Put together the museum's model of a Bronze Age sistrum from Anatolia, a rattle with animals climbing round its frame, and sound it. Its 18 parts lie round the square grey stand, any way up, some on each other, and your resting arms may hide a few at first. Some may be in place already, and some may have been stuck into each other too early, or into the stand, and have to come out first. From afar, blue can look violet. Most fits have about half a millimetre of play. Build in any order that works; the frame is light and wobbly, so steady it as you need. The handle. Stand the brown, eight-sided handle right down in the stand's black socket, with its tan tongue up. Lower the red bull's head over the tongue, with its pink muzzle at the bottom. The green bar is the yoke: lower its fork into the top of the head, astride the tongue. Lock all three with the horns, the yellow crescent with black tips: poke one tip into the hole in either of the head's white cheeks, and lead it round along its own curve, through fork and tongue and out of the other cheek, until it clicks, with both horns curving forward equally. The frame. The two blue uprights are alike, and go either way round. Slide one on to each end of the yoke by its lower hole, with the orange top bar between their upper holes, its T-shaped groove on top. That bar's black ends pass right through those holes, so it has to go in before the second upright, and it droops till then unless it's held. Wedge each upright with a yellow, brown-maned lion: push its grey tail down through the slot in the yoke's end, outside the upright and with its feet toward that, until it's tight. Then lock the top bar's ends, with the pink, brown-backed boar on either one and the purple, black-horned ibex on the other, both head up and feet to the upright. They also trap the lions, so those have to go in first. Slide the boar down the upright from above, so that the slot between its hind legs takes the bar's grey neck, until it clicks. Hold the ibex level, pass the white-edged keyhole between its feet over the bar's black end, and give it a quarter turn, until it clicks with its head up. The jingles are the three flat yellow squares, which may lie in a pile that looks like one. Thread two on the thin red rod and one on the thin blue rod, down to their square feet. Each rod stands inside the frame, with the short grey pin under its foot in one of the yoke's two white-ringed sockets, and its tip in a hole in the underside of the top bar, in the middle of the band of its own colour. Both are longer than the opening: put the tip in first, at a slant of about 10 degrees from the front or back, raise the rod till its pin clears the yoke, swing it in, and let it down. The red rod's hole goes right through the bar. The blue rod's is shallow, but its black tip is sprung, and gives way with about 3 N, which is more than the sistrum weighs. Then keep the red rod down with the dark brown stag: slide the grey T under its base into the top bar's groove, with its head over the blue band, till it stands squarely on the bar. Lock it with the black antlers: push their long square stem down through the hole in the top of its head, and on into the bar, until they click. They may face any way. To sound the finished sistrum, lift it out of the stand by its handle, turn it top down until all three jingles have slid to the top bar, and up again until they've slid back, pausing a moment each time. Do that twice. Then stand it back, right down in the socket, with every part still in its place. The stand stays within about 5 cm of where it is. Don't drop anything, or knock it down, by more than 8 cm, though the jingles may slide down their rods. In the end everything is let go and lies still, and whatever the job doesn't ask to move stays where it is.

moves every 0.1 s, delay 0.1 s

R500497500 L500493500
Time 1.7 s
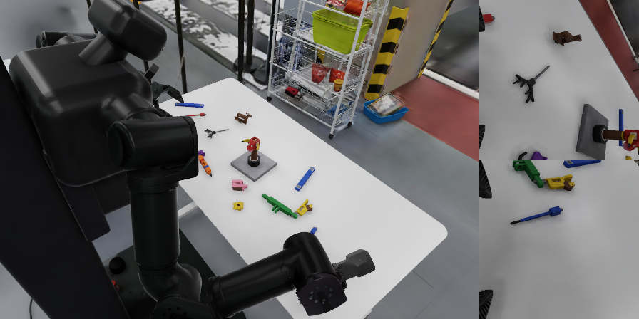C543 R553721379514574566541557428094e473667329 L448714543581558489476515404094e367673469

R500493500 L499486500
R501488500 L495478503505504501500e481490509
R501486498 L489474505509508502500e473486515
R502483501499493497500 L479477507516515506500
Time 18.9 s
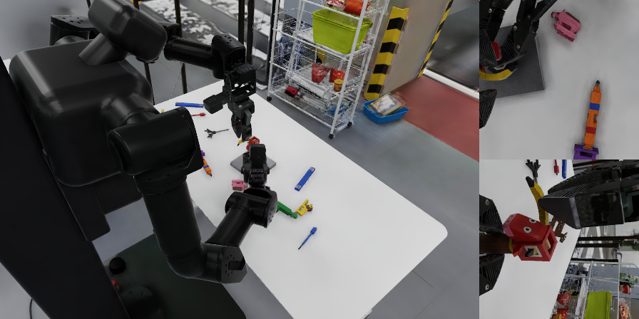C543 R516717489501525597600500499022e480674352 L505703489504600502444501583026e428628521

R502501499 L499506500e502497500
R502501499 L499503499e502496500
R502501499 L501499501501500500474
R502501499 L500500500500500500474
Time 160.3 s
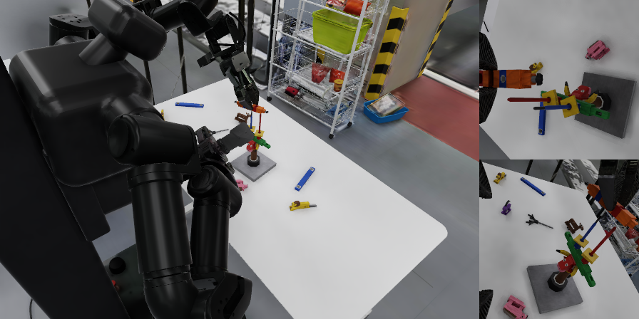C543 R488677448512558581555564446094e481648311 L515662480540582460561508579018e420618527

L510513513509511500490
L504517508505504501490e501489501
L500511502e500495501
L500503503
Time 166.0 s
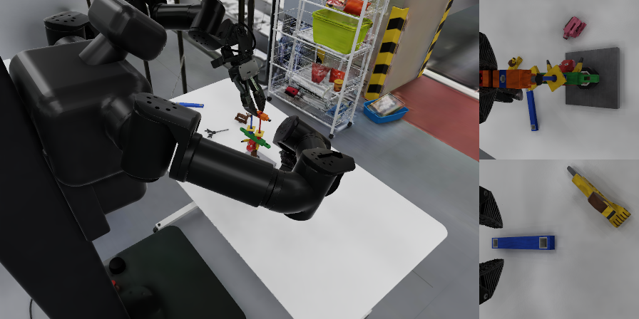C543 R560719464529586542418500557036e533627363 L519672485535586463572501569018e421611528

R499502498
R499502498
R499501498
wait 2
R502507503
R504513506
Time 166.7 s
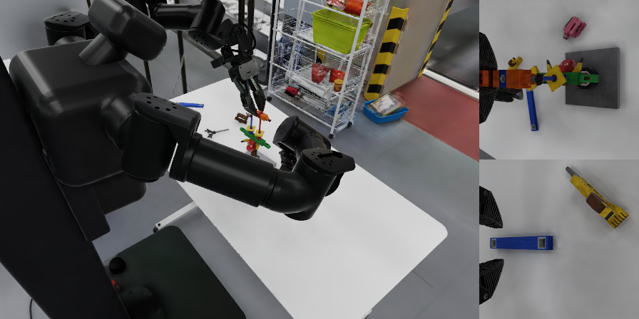C543 R560720464529587541418500557036e533628364 L519672485535586463572501569018e421611528

R506520509
R507525510
R506521508
R505515505
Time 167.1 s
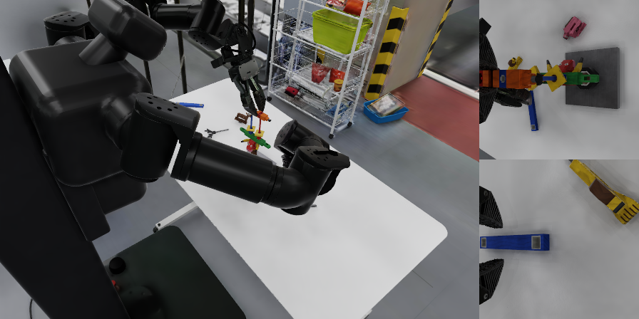C543 R562728468528587541418500557036e532630369 L519672485535586463572501569018e421611528

R504510504
R502509503
R501506501
R501502500
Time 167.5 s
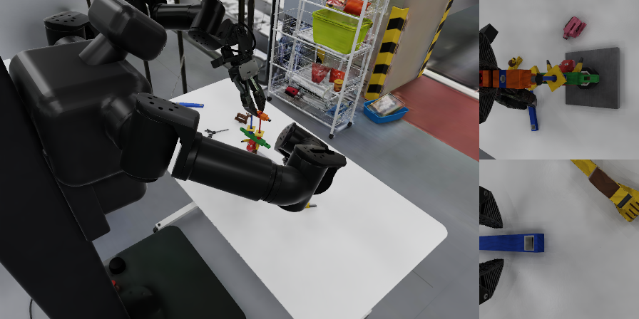C543 R564732469529587541418500557036e531632372 L519672485535586463572501569018e421611528

R500501500500500500464
R500501500500500500464
R500501501500500500474
R500501501500500500483
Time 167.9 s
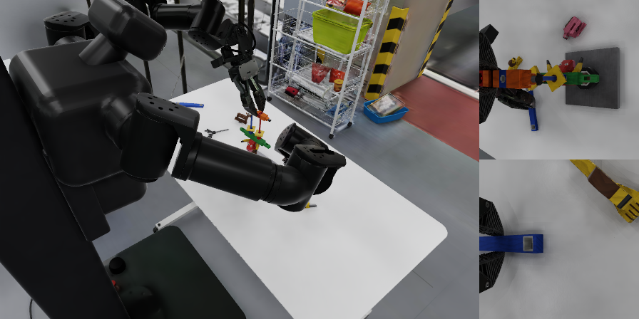C543 R564732469529587541418500557018e531632372 L519672485535586463572501569018e421611528

R500501500500500500483
R500501499500500500483
R500501499
R499500499
R499500499
R500501500
R500500500
hold
R498494497
R496487495
R497473498500502503490
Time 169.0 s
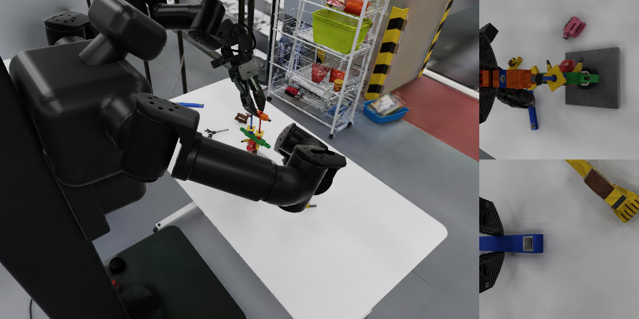C543 R563731468529587540418501557018e532632371 L519672485535586463572501569018e421611528

R498460503501505505490
R496460506501511513490
R490469504499516521490
R491472505499521525490
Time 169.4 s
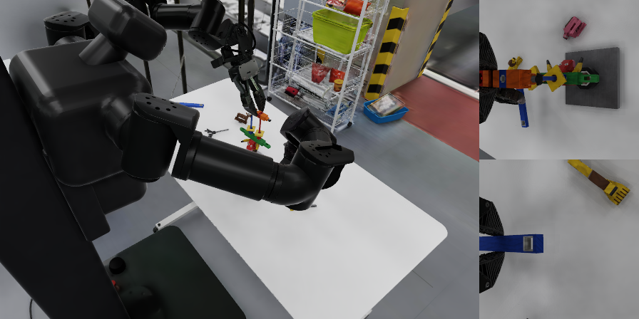C543 R559720467518592536426489566018e533627370 L519672485535586463572501569018e421611528

R489474505499523527490
R489475503498523528490
R488475504498523528490
R488475504499524528490
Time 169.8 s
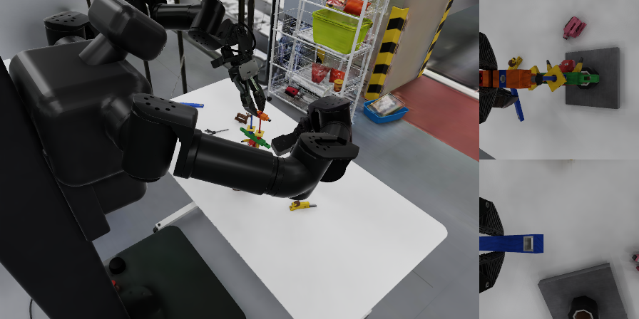C543 R552710467490595531461468586018e533626374 L519672485535586463572501569018e421611528

R487476503499524528490
R486478501498523529490
R487477502498523529490e496513491
R487477502498523529490e496513484
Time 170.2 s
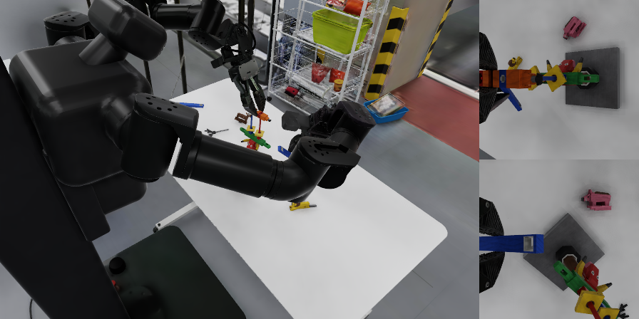C543 R545701468462585536509464593018e533629373 L519672485535586463572501569018e421611528

R484475502499523529490
R484476502498523529490
R484476501498522529490
R483478504499520526490
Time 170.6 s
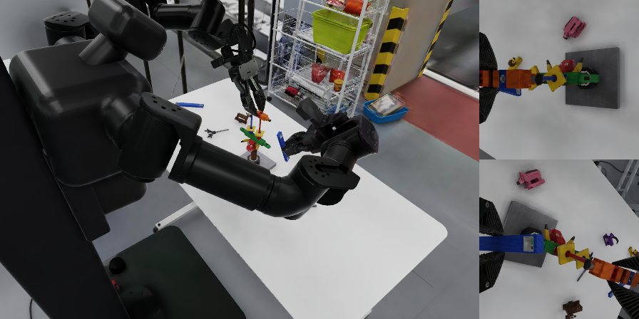C543 R538692469444565550553482583018e531633365 L519672485535586463572501569018e421611528

R483479506499518523490
R483486509499510514490
R486492511500504505490
R492494509
